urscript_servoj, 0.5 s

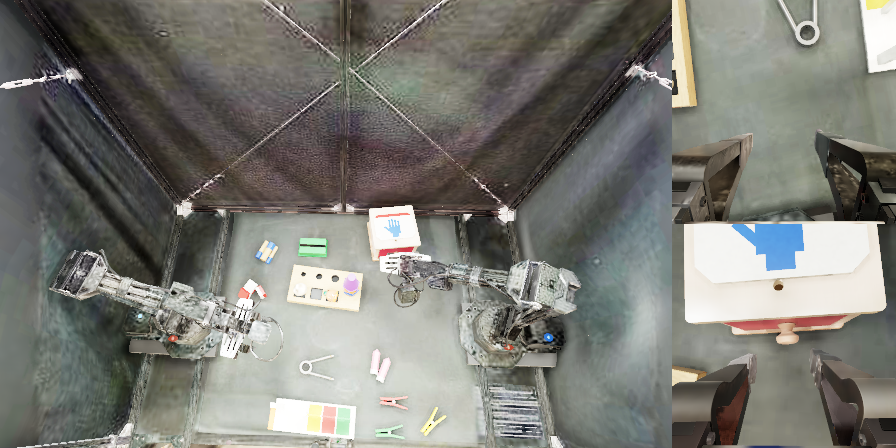R joints -23 -2 37 -33 45 -95, 211 -179 101, 44 7 -90, 7 -100 -4, 44. L joints -12 -36 51 1 54 -2, -50 240 150, -6 -33 -94, -98 21 -1, 53. Camera -231 -4 1239, 44 2 -90, 3 -100 -1
servoj([-0.3973, -0.0409, 0.6379, -0.5675, 0.7832, -1.6519]) # right
rq_move(42) # right
servoj([-0.2173, -0.6235, 0.8917, 0.0119, 0.9467, -0.0298]) # left
rq_move(0) # left

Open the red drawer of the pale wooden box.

servoj([-0.3856, 0.0184, 0.6693, -0.7095, 0.7271, -1.5692]) # right
rq_move(41) # right
